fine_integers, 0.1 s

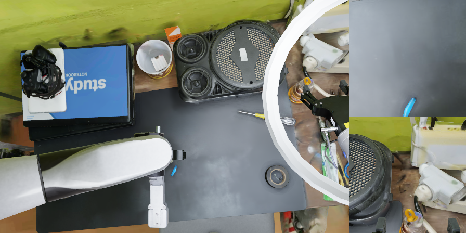R 462 -239 193, 80 10 -60, 12 -99 -1, 69. L 320 124 42, 1 0 -100, -2 100 0, 13. Camera 301 0 856, 15 13 -98, 1 -99 -13
46179,-23857,19290,-27487,-1577,-13837,6940,31996,12367,4163,-332,31362,-2,1344

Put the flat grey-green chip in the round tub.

46179,-23858,19291,-27487,-1576,-13837,6940,32252,12448,4967,-329,31365,-2,978
